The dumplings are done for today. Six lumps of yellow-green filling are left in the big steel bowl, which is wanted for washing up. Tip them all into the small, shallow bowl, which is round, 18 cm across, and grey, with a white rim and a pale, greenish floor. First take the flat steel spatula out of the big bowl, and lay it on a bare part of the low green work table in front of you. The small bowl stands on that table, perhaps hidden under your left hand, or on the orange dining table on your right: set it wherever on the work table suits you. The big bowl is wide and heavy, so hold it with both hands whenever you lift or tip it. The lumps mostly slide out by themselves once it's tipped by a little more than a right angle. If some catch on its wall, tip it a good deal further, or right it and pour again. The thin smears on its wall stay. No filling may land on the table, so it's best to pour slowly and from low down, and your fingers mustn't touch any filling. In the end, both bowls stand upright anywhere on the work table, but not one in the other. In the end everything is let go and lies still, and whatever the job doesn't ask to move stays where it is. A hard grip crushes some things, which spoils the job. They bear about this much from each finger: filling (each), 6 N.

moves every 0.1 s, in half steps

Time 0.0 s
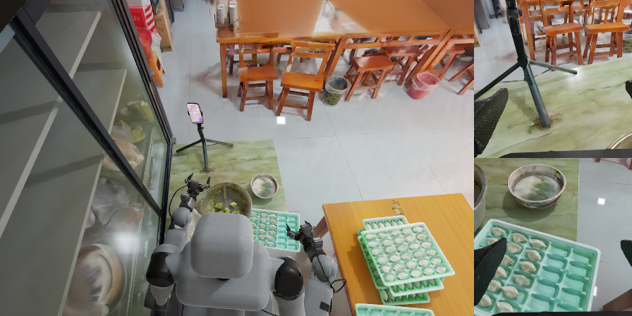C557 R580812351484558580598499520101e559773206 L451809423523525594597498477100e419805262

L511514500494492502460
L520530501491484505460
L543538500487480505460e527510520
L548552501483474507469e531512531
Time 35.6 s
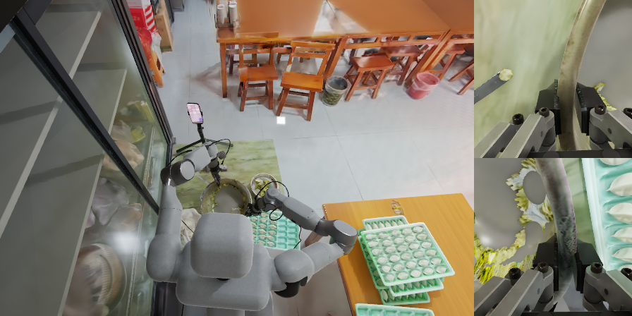C557 R515849371458591497584538462014e614758314 L472848420510596476544474414012e436721371

R501516513e493522492 L483534489498502505490
R502514512e494524490 L483530489
R502508512 L483526489
R502506512 L486524491
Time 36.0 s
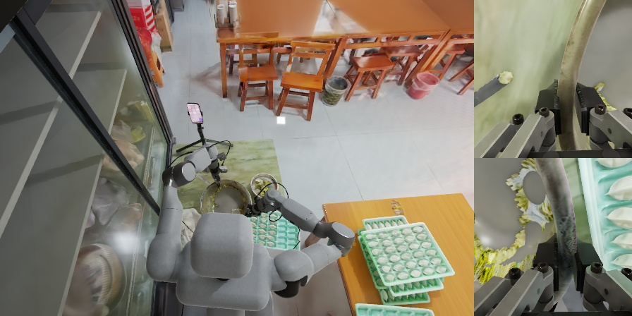C557 R515853371458591497584538462014e613761313 L472852420510597476544474414012e437724371

R503506514 L484524491
R502506512 L484524491495502504490
R502506512 L483524489495502504490
R502502512 L483520489
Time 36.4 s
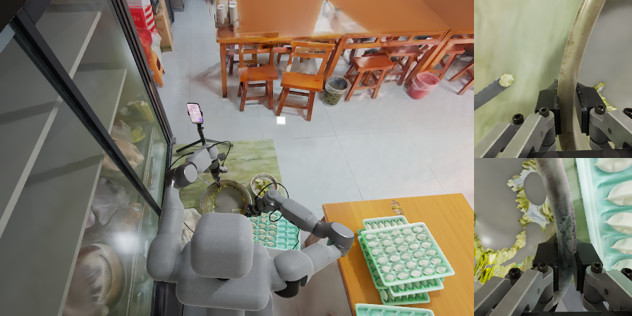C557 R515854372458591497584538462014e612762313 L472853421510596475544473414012e438727371

R502502510501502502540e496510495 L485518489498502505540
R501500508501502502540e498510494 L485516489498502505540
R501498504498500501534 L488512485497502503535
R500496504500500500515 L490510485496502501515
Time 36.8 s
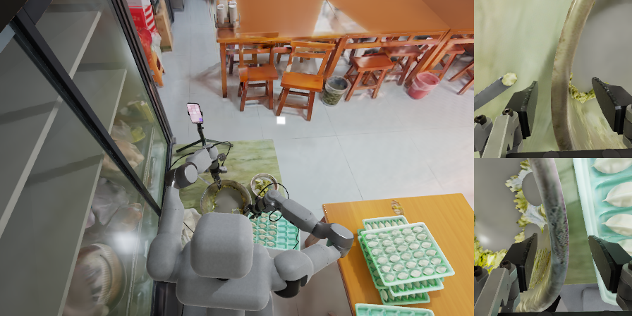C557 R516855372457590497584538461052e612763312 L471854421509597476544474414051e439728371

R498496507 L490510485
R500496504 L491508488
L493506494
L497502497
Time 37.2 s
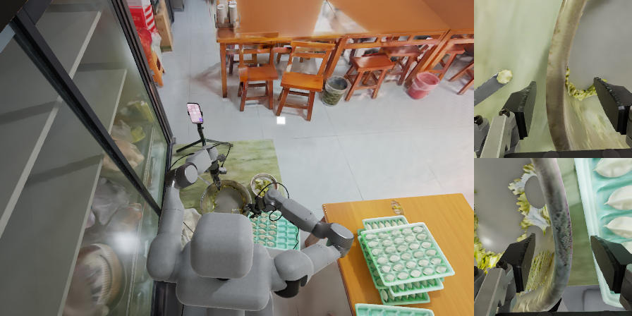C557 R516854373457590498583539461054e612762312 L470855420508596474544473414053e438728371

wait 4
R509482501 L500480504
R518464502 L497460510
R526442505 L495436521
R526432505 L493424522
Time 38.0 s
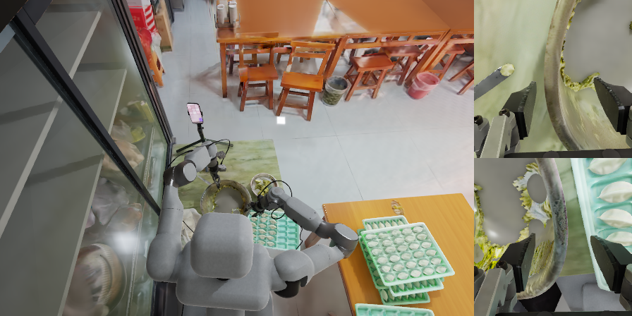C557 R519848372457590497583538460054e615759311 L470849421508596473543473414053e438724371

R521424505e517482483 L496420519
R517424504e513488484 L497420514
R505454502 L498452507
R501486504 L500484504
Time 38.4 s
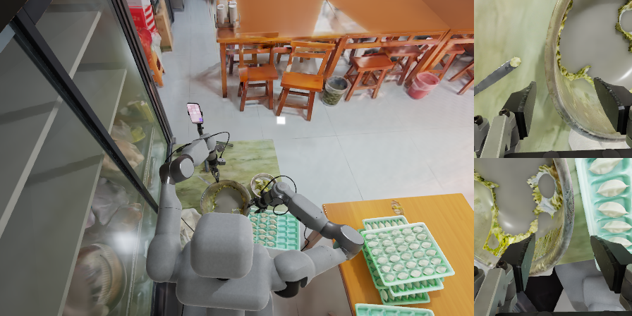C557 R522834373457590498583539461054e617756308 L469835424508596474543473414053e436714370

hold
hold
hold
hold
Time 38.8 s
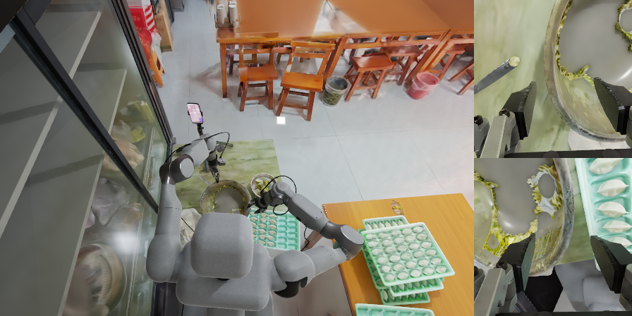C557 R522834373457590498583539461054e617756308 L469835423508596474543473414053e436714370

hold
hold
hold
hold
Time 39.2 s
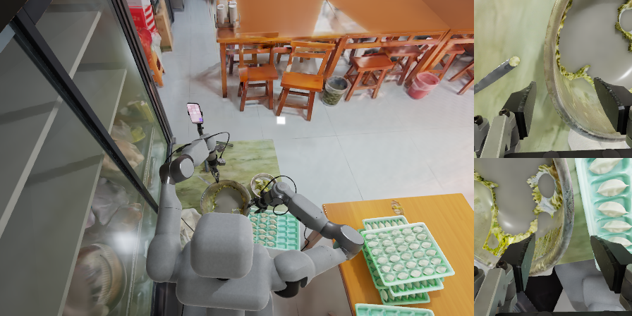C557 R522834373457590498583539461054e617756308 L469835423508596474544473414053e436714370

hold
hold
hold
hold
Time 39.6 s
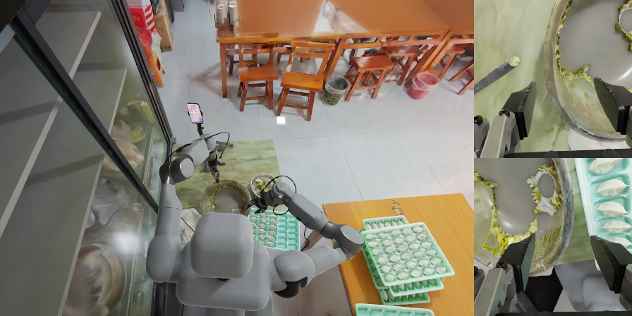C557 R522834373457590498583539461054e617756308 L469835423508596474544473414053e436714370

done
